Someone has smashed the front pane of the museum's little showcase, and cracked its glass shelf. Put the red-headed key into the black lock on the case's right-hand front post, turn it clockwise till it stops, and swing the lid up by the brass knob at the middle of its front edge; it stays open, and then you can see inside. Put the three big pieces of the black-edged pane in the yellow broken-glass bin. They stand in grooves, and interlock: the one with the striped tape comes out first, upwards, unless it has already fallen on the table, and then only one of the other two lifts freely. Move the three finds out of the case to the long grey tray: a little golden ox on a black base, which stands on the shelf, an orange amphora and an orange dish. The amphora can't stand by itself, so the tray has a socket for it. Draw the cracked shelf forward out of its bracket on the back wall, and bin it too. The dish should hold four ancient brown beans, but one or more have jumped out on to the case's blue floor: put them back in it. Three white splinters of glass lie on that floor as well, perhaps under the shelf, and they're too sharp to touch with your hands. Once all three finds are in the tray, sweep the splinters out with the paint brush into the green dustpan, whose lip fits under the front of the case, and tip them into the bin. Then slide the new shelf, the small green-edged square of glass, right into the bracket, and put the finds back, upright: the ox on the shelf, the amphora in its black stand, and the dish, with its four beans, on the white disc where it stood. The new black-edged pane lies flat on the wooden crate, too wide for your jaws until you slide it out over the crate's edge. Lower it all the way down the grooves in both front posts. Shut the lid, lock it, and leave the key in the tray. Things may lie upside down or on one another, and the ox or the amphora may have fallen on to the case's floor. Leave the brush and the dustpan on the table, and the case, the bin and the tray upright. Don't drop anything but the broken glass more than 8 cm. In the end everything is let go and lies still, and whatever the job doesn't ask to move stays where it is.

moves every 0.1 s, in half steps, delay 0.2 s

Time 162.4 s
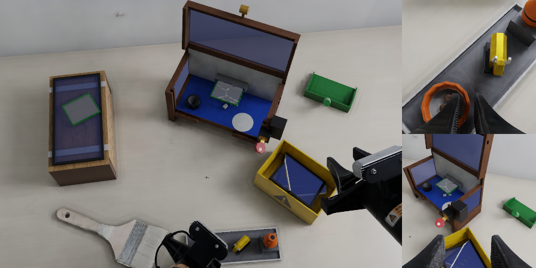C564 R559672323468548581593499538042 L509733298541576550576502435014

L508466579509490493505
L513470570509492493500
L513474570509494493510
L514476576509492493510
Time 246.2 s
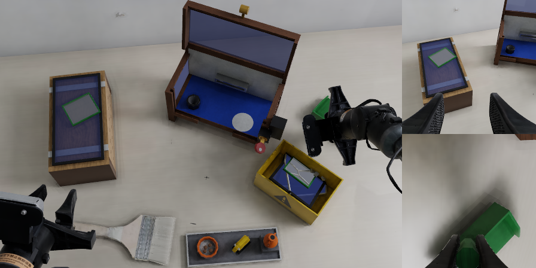C564 R573728365494591542480458588015 L447670309512547588599502485042

R509512507506498499490
R509506507506498497490
R508504505
R508502503
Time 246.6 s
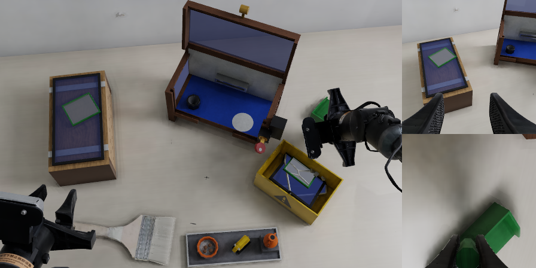C564 R573730366494590543478457588015 L447670309512547588599502485042

R506502503
R506502503
R506502503
R506500503
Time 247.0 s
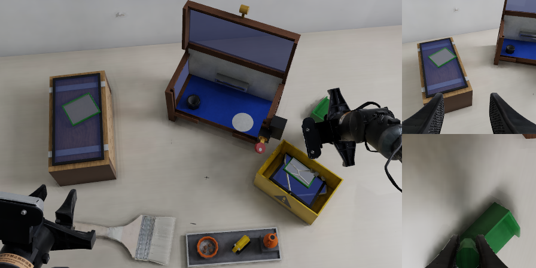C564 R573731366495590543478456587015 L447670309512547588599502485042

R504500502
hold
hold
hold
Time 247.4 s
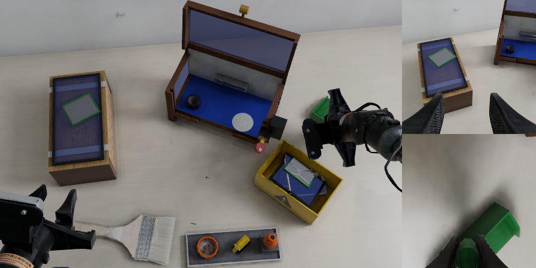C564 R574731366495589544478456587015 L447670309512547588599502485042

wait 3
R500500500500500500517
R500500500500500500517
R500500500500500500513
hold
